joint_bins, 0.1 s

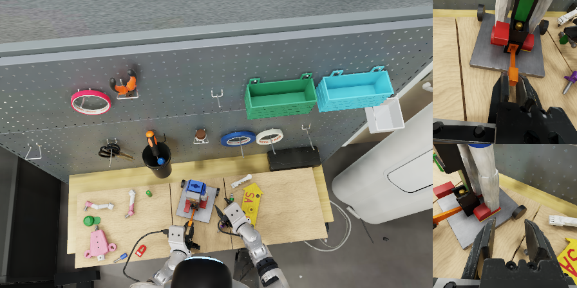R joints -14 -15 30 20 14 -1 14, 296 -19 103, 68 60 -42, 65 -76 -2, 37. L joints 9 26 -40 0 -23 -5 26, 221 85 72, 85 -15 -50, -15 -99 4, 12. Camera 75 -10 1257, 36 2 -93, 8 -100 1

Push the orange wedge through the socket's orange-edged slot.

128 128 128 128 128 128 128 113 125 127 129 130 127 130 127 0
